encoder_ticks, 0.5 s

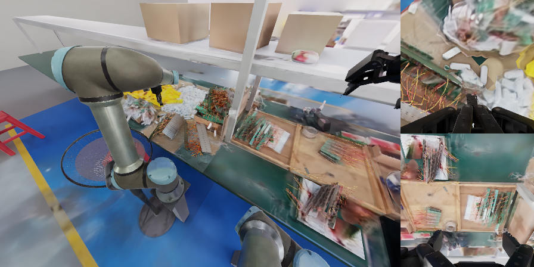R joints 77 -125 90 -85 -84 -11, 324 -189 559, 49 0 -87, 0 100 0, 87. L joints 126 -73 98 -121 -91 78, 418 733 156, 9 5 -99, 67 74 10, 1. Camera -121 0 716, 57 38 -73, 55 -83 0
2922,623,3076,1083,1093,1924,87,3477,1213,3165,670,1009,2938,1

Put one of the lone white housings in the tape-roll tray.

2922,623,3076,1083,1093,1924,87,3504,1351,3103,625,1018,2987,30
